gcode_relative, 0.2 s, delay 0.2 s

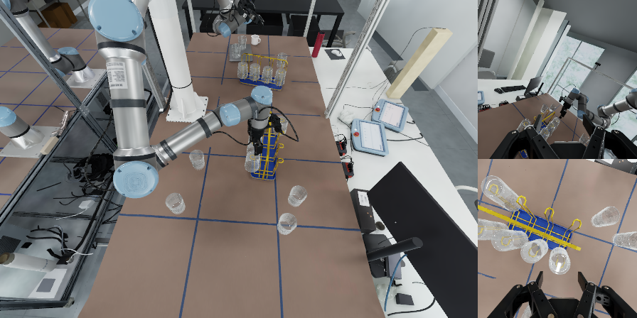R 457 -523 239, 0 0 -100, 28 -96 0, 80. L 439 -5 567, 36 -92 -16, -79 -39 48, 88. Camera 403 -1122 1004, -2 57 -82, 100 5 1

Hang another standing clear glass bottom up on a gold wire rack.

T1 G91 G1 X-49.0 Y2.7 Z-36.8 A-0.8 B0.2 C2.7 S79.4
